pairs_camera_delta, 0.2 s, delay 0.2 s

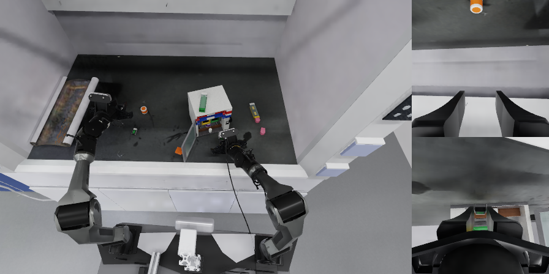R 80 19 1038, -30 -32 90, -94 25 -23, 18. L -349 -134 905, 15 -57 81, -99 -14 8, 37. Camera 940, 1 -51 -86

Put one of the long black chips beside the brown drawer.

R: position x=+1 y=+7 z=+4 rotation rx=+2.3 ry=+3.0 rz=+0.5 grip=-18 | L: position x=+0 y=+0 z=+0 rotation rx=+0.0 ry=+0.0 rz=-0.1 grip=+1
